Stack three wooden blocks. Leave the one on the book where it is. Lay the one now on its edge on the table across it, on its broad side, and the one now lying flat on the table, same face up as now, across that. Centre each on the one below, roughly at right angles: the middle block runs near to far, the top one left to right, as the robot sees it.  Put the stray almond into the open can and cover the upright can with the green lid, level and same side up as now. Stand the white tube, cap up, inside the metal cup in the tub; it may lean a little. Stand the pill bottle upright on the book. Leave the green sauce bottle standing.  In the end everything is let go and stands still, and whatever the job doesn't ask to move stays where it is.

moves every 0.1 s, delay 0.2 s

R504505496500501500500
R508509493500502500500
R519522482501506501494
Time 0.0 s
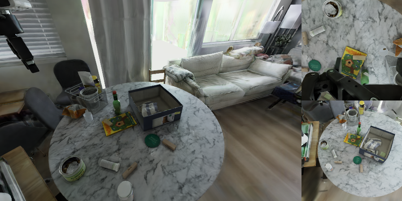C536 R398546353514599493425515564088e338485249

R529533473501510501494
R541546462502513501489
R547553455502515500494
R549557451502516500490
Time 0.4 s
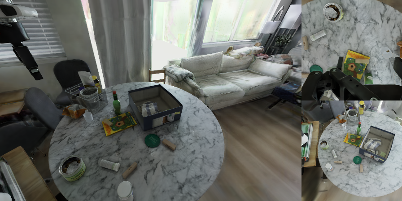C536 R402552349511599492428514568082e338485249

R549558449503516500495
R548557449503516500490
R548557450503515500494
R548557450502514500490
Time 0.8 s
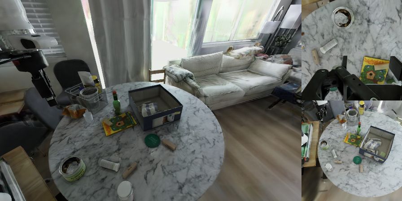C536 R417569336507599492440511579070e337485249

R549558451502514500494
R550559452502514501490
R550559452501514501494
R551560452501514501490
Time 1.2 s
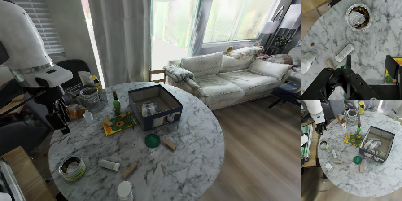C536 R430586322505600494455507589058e338484254

R552560452501514501495
R552561452501514502490
R553562451500514502494
R554562451500514502489
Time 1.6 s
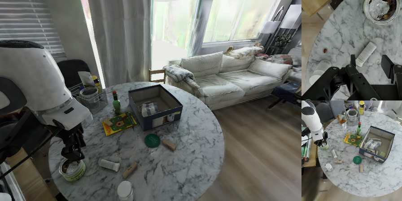C536 R444602308503600497470504595047e349479263

R556561452500514502494
R550559458500512502492
R545558463499510502500
R533552475498506501500
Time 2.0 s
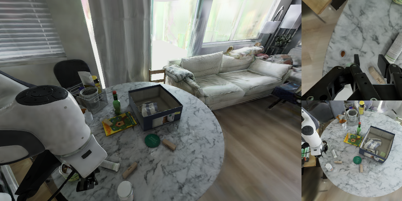C536 R455617297501600499483501599036e368476272

R524546484498503501500
R516534492
R511523497
R509512499
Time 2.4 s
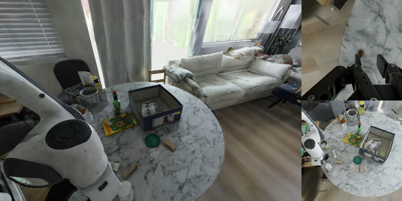C536 R464634287499600499493501600032e389481284

R508504500
R507500499
R506498499
R505498499
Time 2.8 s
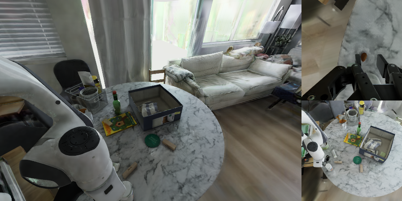C536 R465639287498600498493502600032e395483288

R505498499
R504498500
R503499500
hold
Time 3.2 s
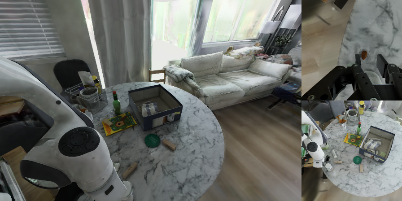C536 R466639287499600498493502600032e396483288

hold
hold
hold
R499501499
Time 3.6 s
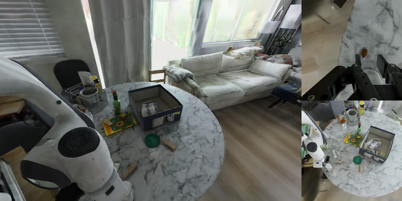C536 R467638287499600499492501600032e396483288

R499502498
R498505498
R498508497
R497512497
R497514497
R498514498
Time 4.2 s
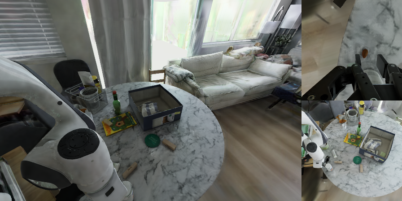C536 R467639287499600499493501600032e396484288

R499512499
R500509499
R501506499
R501504499
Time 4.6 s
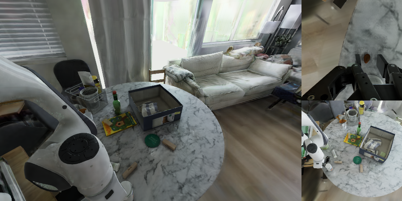C536 R466643286499600499493501600032e399485289

R501502499
R501501500
hold
R501501500500500500468
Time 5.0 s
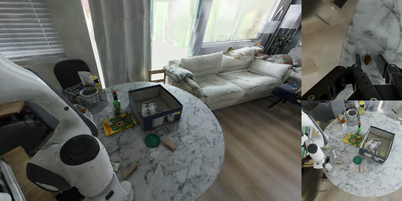C536 R466644286499600499493501600032e400486290

R501501500500500500468
R501501499500500500471
R501501499500500500482
R500501500500500500491
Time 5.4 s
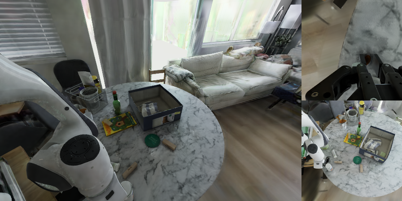C536 R466644286499600499493501600014e400486290

R500501500500500500491
R500501500500500500491
hold
R499496500
R499492501
R491478505500501501491
R483464510500502502491
R465449520500504504491
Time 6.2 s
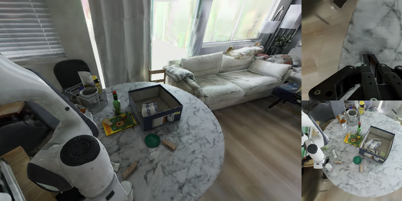C536 R467644286499600499492501600009e399485289

R447438531501506506491
R430438540502507507491
R419443544502508508491
R412452545502508508491
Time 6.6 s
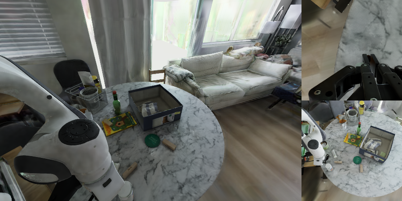C536 R462634290495600497494503600009e389481285

R409459545501508508491
R412470542501508507491
R417479538500508507491
R433498528500508506491
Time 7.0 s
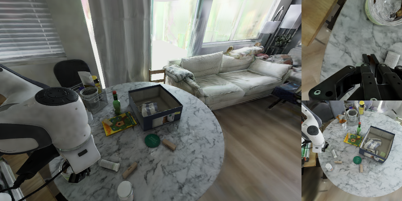C536 R441621304487599499501501600009e368476274

R447515521500508506491
R465529510500506505491
R479537505500505504491
R488534501499503503491
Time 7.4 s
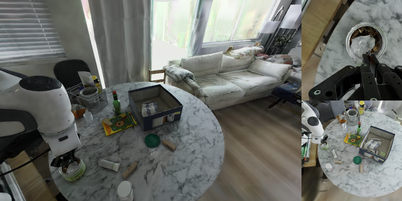C536 R423620313482598501506500600009e358476269

R492530500499502503491
R494521499
R495513500
R496506501
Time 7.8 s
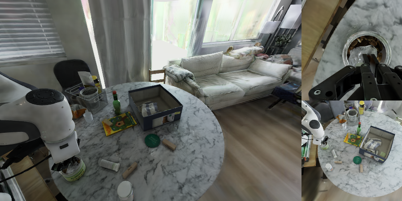C536 R420629314480598501509501600009e365476274

R497502502
R497500503
R497500503
R497500502
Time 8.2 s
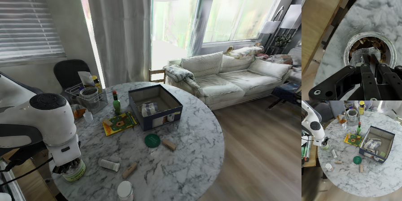C536 R420631314479598501509501600009e369476276

R497500501
R498500500
hold
hold
